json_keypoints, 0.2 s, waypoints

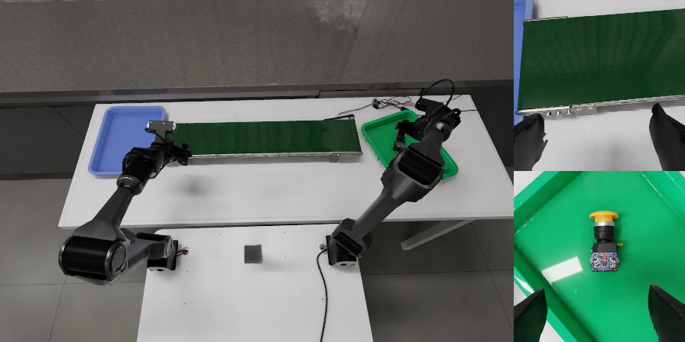R 351 -553 128, 37 -11 -92, -34 -94 -3, 69. L 292 239 181, 62 -5 -79, -9 -100 -1, 69. Camera -189 -20 946, 46 0 -89, -3 -100 -1
{"right": {"points": [306.6, -540.3, 238.2, 366.6, -511.8, 128.9, 336.1, -595.0, 126.4]}, "left": {"points": [218.4, 245.1, 274.8, 288.5, 194.9, 180.4, 296.4, 283.1, 180.9]}}

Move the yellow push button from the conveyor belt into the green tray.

{"right": {"points": [306.9, -544.3, 245.1, 367.3, -516.6, 135.6, 336.3, -600.9, 134.0]}, "left": {"points": [217.6, 244.7, 274.0, 287.6, 194.3, 179.1, 296.2, 284.2, 180.7]}}
